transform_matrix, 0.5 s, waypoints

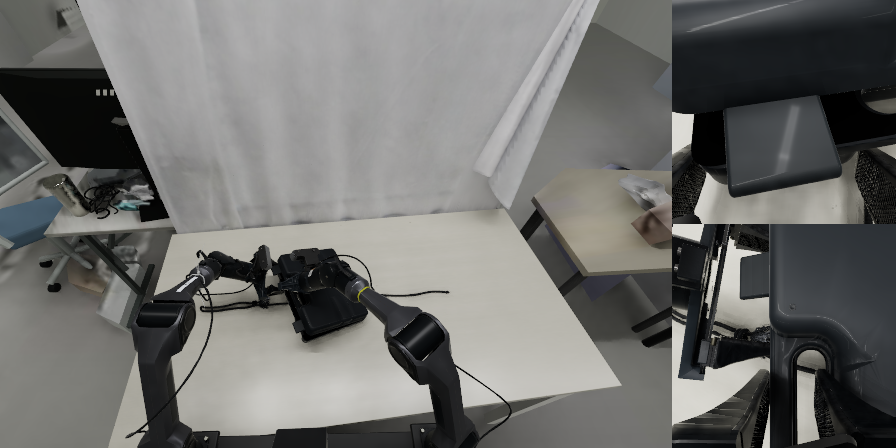R 399 62 132, 31 53 -79, 38 -83 -41, 26. L 460 125 69, 20 -69 -70, -97 -23 -6, 87. Camera -62 -34 939, 65 -3 -76, -3 -100 1
right matrix: 0.870 0.381 0.313 0.399 0.173 -0.830 0.530 0.062 0.462 -0.406 -0.788 0.132; gripper: 0.026
left matrix: 0.118 -0.972 0.202 0.460 -0.689 -0.226 -0.689 0.125 0.715 -0.058 -0.696 0.069; gripper: 0.087

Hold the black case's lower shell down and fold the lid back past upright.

right matrix: 0.875 0.401 0.271 0.385 0.213 -0.823 0.527 0.067 0.434 -0.403 -0.806 0.122; gripper: 0.027
left matrix: 0.120 -0.973 0.198 0.460 -0.683 -0.226 -0.695 0.123 0.721 -0.052 -0.691 0.070; gripper: 0.046
